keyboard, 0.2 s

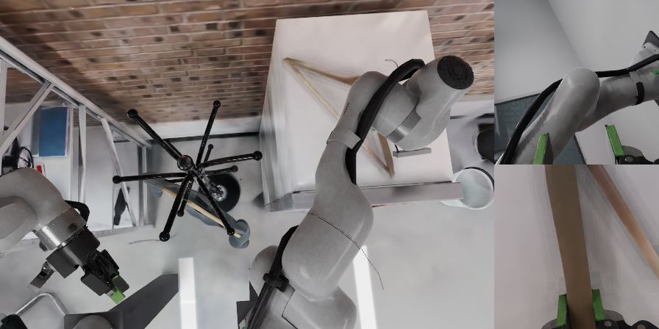R 362 901 247, -1 100 0, -97 -1 -23, 21. L -288 800 -173, 58 31 -75, -19 95 24, 49. Camera 2419, 0 99 15, 100 0 0

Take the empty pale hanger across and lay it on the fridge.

R> f8 z26
